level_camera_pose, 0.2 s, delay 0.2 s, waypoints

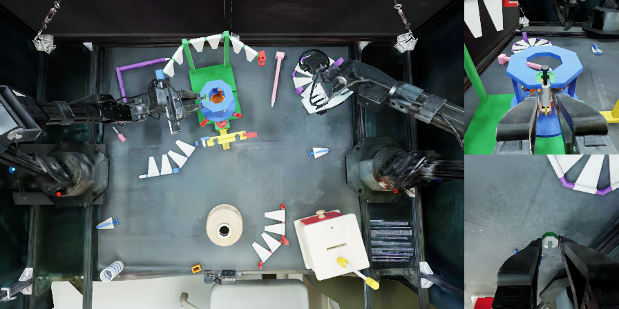R 278 761 204, 7 99 -7, 88 -4 47, 17. L -64 742 219, 97 14 21, 21 0 -98, 11. Camera 857, 2 100 9, 100 -2 0
R569690301507599493588496547017 L484685305597514521521500402011

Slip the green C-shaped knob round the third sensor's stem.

R557682306504600495597497525000 L484685305597513521521500402000
